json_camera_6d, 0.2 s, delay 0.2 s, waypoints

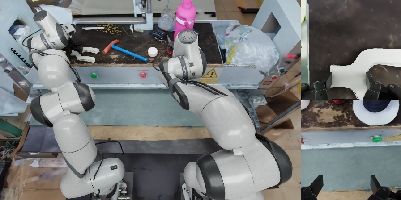R 150 -145 985, 6 23 97, 100 3 -6, 88. L -476 -302 1163, 8 24 97, 99 7 -10, 64. Camera 1203, -2 -51 -86
{"right": {"position": [0.150, -0.145, 0.985], "rotation": [0.040, -0.972, 0.230, 0.998, 0.025, -0.065], "gripper": 0.088}, "left": {"position": [-0.476, -0.302, 1.163], "rotation": [0.095, -0.968, 0.232, 0.992, 0.073, -0.099], "gripper": 0.064}}

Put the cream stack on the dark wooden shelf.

{"right": {"position": [0.140, -0.154, 0.978], "rotation": [0.005, -0.973, 0.229, 1.000, 0.001, -0.020], "gripper": 0.088}, "left": {"position": [-0.482, -0.304, 1.165], "rotation": [0.079, -0.964, 0.254, 0.996, 0.066, -0.060], "gripper": 0.025}}
